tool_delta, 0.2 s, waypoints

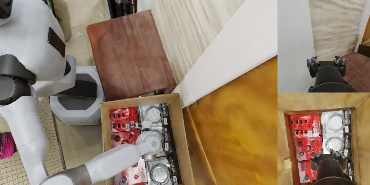R 35 1048 -38, 0 100 0, 100 0 5, 30. L -19 823 685, 92 30 -24, -24 -1 -97, 90. Camera 976, 0 98 22, 100 0 0

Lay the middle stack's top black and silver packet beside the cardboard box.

R499499501500499500500
